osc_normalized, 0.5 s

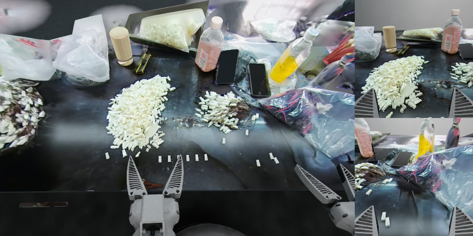R 507 -227 104, 88 1 -47, 2 -100 2, 119. L 517 254 143, 91 4 -40, 4 -100 -2, 119. Base. Camera 387 224 639, 46 -5 -88, 0 -100 5

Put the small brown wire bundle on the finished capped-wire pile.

[-0.136, -0.082, 0.027, 0.002, -0.009, -0.039, -0.98, 0.000, 0.000, 0.003, 0.000, 0.000, 0.000, -0.98, 0.052, 0.000, 0.034]
